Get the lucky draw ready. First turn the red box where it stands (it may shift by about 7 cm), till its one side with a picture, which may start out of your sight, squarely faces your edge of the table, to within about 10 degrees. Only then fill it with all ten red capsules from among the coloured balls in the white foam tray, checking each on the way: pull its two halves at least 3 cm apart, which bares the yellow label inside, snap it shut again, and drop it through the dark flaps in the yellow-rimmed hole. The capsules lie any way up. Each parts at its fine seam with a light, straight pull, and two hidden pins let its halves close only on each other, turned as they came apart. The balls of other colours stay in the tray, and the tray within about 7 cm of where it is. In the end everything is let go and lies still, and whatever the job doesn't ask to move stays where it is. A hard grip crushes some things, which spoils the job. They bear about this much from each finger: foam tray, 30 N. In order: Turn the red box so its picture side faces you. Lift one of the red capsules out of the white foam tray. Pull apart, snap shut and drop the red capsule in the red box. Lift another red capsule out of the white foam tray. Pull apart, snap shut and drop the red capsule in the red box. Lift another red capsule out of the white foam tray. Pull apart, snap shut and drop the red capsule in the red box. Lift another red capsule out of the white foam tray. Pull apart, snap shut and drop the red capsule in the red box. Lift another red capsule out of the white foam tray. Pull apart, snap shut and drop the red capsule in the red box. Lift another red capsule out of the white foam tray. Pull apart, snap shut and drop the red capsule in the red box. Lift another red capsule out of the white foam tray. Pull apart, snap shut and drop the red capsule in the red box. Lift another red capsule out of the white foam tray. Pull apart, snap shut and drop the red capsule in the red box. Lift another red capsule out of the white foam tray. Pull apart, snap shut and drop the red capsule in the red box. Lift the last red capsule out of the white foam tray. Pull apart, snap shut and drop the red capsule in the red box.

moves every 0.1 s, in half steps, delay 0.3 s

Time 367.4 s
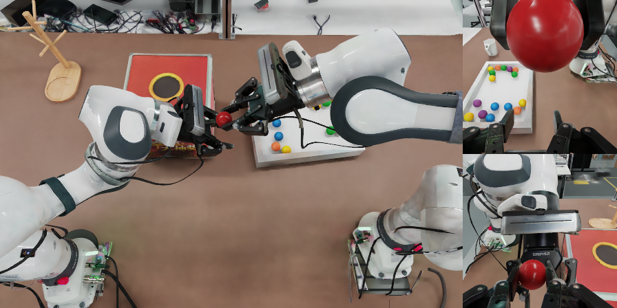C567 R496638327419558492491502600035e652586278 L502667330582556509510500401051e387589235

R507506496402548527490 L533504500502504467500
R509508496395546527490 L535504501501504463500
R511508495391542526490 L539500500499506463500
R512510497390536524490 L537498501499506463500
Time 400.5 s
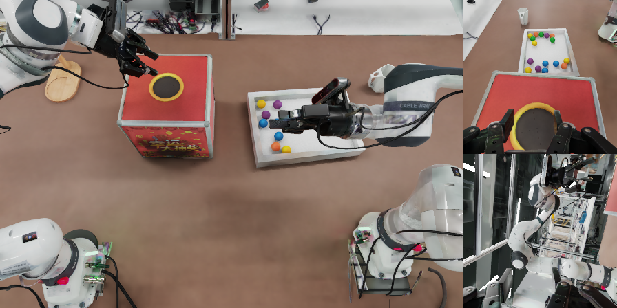C567 R524638328403480489478596515051e684602286 L448661384570571507510500400052e380586266

hold
hold
hold
hold
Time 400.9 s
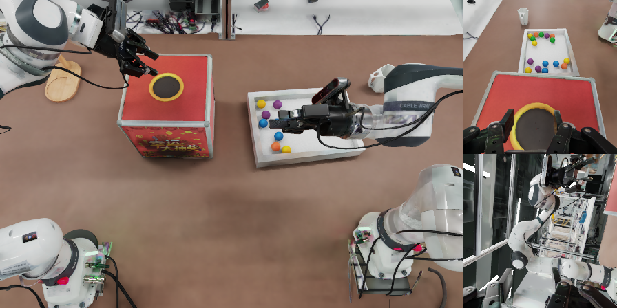C567 R524638328403480489478596515051e684602286 L448661384570571507510500400052e380586266

done
